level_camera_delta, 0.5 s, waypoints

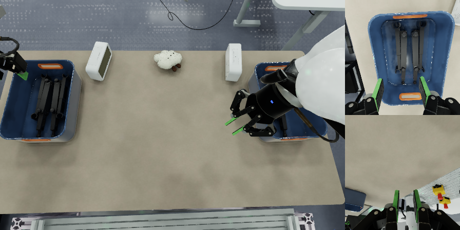R 186 538 157, -43 88 -21, 55 7 -83, 29. L -440 530 300, -1 100 0, 100 1 1, 65. Camera 717, 3 94 33, 100 -3 0

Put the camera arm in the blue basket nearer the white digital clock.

R500500500500500500499 L500507501499500500524
